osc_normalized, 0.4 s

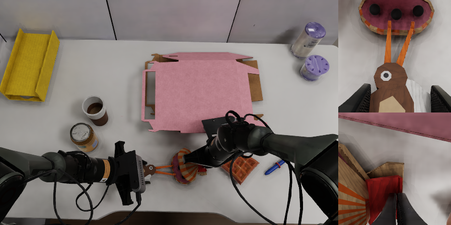R 222 -106 27, -4 18 -98, 19 -96 -18, 0. L 185 68 52, 12 -66 -75, -98 -19 2, 49. Camera 10 5 863, 40 -1 -91, 0 -100 1

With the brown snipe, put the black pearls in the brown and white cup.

[0.000, 0.000, 0.000, 0.000, 0.000, 0.000, 1.00, 0.035, -0.067, -0.029, -0.014, -0.006, 0.011, 0.07]
